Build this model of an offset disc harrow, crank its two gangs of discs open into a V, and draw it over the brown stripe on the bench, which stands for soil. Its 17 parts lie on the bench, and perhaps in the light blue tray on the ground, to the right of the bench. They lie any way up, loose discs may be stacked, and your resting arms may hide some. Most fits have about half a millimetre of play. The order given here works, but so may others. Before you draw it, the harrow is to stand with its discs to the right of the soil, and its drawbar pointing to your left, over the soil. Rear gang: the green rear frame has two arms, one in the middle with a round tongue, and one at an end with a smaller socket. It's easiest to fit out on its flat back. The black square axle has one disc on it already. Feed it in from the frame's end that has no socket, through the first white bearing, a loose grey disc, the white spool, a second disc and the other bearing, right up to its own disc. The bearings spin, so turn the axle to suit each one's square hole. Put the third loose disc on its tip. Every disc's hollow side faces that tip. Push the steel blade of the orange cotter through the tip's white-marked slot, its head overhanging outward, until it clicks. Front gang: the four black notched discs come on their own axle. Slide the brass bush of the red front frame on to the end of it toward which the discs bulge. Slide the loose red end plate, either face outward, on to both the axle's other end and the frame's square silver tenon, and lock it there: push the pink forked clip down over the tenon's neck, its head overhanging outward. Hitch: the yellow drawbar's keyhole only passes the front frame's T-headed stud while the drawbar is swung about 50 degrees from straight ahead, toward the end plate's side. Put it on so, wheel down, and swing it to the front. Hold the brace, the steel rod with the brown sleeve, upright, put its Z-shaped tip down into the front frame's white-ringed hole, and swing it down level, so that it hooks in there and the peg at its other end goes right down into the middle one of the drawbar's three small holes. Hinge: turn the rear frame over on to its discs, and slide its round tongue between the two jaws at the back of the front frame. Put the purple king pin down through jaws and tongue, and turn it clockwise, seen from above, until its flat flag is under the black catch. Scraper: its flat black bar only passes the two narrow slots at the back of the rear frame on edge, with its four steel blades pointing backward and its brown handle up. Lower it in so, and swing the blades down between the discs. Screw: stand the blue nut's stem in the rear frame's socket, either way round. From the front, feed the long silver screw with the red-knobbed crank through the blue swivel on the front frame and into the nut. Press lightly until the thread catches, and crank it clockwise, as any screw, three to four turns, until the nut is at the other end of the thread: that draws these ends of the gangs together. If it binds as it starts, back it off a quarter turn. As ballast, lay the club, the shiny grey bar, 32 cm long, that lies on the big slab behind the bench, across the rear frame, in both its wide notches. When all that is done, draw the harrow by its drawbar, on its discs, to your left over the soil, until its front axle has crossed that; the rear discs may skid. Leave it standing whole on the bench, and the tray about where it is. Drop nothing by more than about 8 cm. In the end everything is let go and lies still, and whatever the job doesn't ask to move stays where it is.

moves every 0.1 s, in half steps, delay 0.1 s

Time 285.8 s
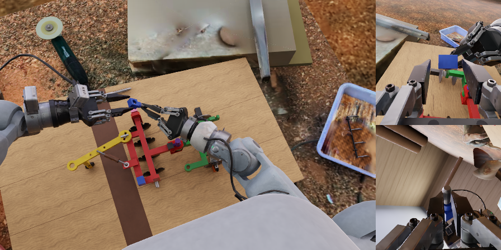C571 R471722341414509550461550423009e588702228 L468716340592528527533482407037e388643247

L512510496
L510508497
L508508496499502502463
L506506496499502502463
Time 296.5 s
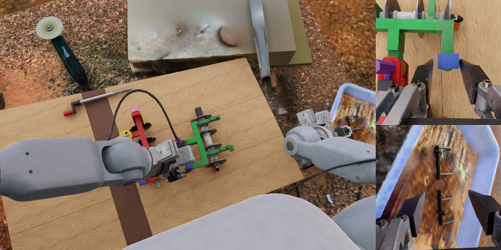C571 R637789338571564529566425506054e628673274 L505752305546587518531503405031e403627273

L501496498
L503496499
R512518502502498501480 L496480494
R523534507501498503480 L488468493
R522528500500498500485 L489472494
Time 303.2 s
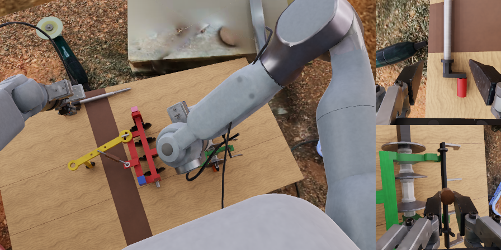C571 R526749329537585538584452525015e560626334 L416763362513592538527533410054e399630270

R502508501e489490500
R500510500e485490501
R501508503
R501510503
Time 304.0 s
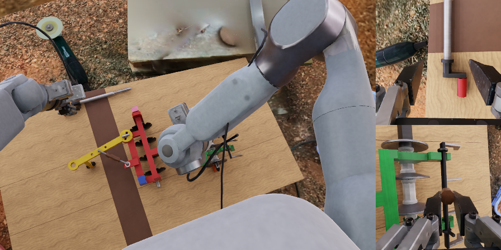C571 R526752330537585538584452525015e558627334 L416763362513592538527533410054e399630270

R498512499
R498508499
hold
hold
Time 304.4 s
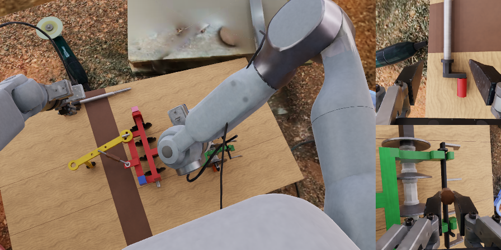C571 R526754330537585538584452525015e558628334 L416763362513592538527533410054e399630270

hold
R504498501496500516490
R510496502491500531490
R516494502489502536490
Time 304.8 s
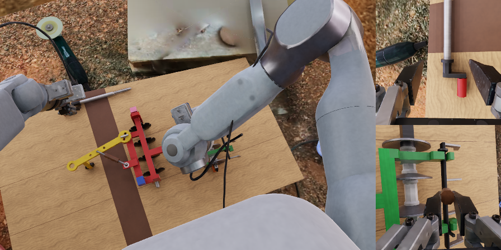C571 R526754330527589536589462527015e567625333 L416763362513592538527533410054e399630270

R515494501489500534490
R511496500489500534490
R511496500489500536490
R515496501489500536490e632492449
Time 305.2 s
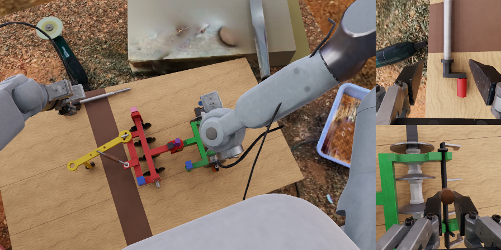C571 R527753330506595529595486529015e589621330 L416763362513592538527533410054e399630270

R516498502489502534490e627498441
R515500501489502534490
R511500500489502534490
R515500501489502534490
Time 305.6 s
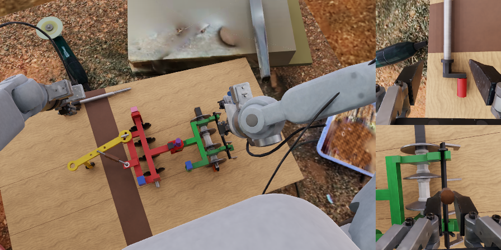C571 R528753330480596522595513529015e612620319 L416763362513592538527533410054e399630270

R516502504491502535490
R517504506489502534490
R516506504489502534490
R517508506489502534490e540518455
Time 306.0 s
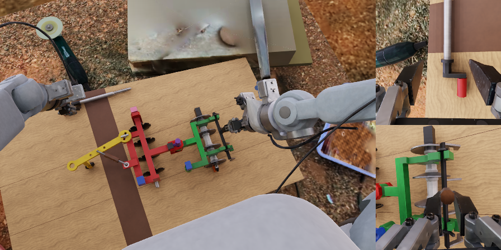C571 R530752330453587514586543527015e627621306 L416763362513592538527533410054e399630270

R515508506489502534490e530520466
R514508507489502534490
R514508507489502534490
R514508509490502533490
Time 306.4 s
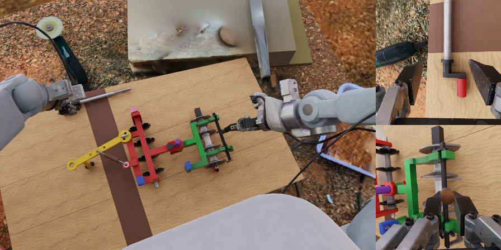C571 R531753330431572507572566522015e630625302 L416763362513592538527533410054e399630270

R514510509490502533490
R510510508491500535490
R512512509491500535490
R512514509490502533490
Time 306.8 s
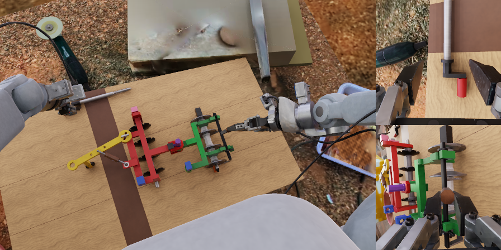C571 R532753331415553503552584516015e627632305 L416763362513592538527533410054e399630270

R510514508490502533490e470572512
R508510507495500519490e484548503
R505506508
R502498507
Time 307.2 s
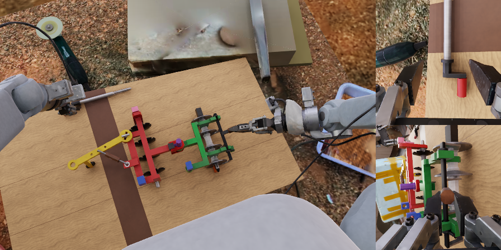C571 R534755331408540501540591512015e622641307 L416763362513592538527533410054e399630270

hold
hold
hold
hold
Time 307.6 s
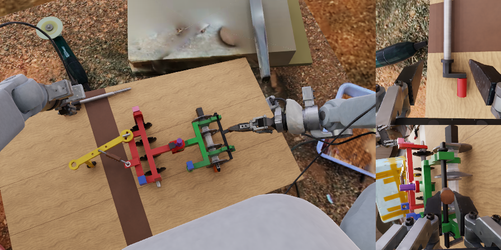C571 R534755331408540501540591512015e622641307 L416763362513592538527533410054e399630270

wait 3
R499500502500500500514
R499500502500500500511
R499500502500500500509
hold
hold
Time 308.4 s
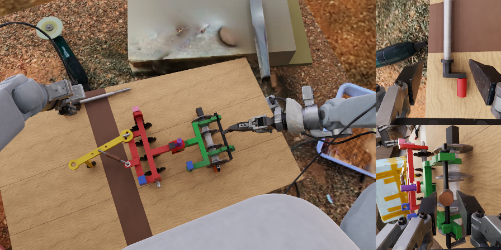C571 R534755332408540501540591512024e623641307 L416763362513592538527533410054e400630270

hold
hold
R516494497 L500520504499500502479
R533486497 L503540510499500502479
R528490500 L502532505500500500485
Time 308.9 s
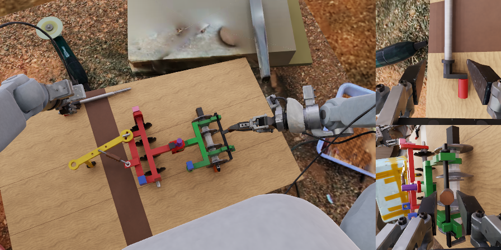C571 R537753332408540501540591513024e623640307 L417767363512592537526533409037e401632271

R524490498 L496522505502498501489
R527488497 L496518509502498501492
R533488497 L502522505500500500494
R527492497 L502518507
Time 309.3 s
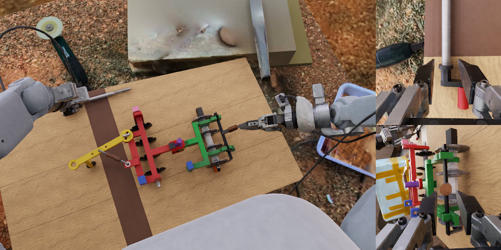C571 R541751332408540501540591512024e626638305 L417772364512592538526534410027e403636272

R517494500 L499512504
R509498499 L500510504
R504500500 L500512504
R505500498 L502514505
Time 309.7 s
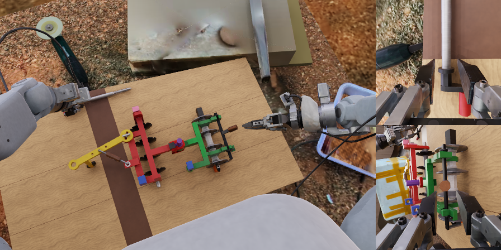C571 R543750332408540501540591512024e627637304 L417774365512592538526534410027e405639273

R503500497 L502516505
R503500497 L500510504
L499506502
L499504502
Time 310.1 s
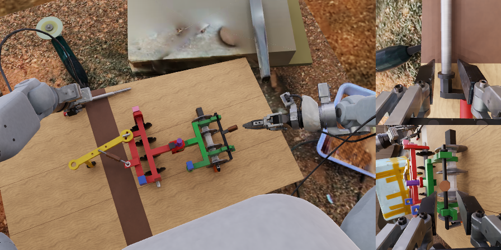C571 R543750332408540501540591512024e627637304 L417776365512592538526534410027e407641274

L503504503501500498473
L504504501501500498473
L501502498500498500484
L501500498500498500489
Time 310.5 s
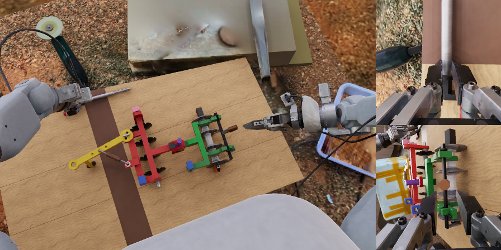C571 R544750332408540501540591512024e627636304 L417776366512592538527534410011e407642274

L501500498498500499489
L501500498498500499489
hold
hold
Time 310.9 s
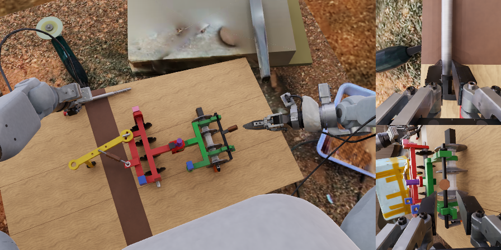C571 R544750332408540501540591512024e627636304 L418776366512592538527533410011e407641274

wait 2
R490478498506496500500 L498480499
R479454494513490499500 L499458497
R450434492528478500500 L499426487
R426426485539468499500 L503410474498500499490
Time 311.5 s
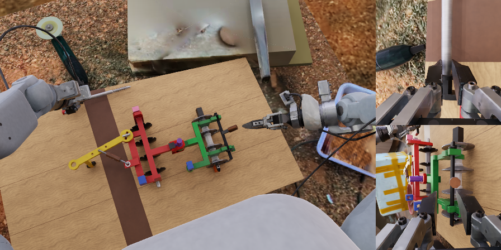C571 R540744330409542497540588525024e629632302 L417769364512592537527533410011e403634271

R410448483548460499500 L509394452495502496490
R404472483552458498500 L516384434493502495490e437416429
R399488479552456498512e478510524 L516414401491502495490e434436413
R401490478551456500512e476512525 L530444381490502492490
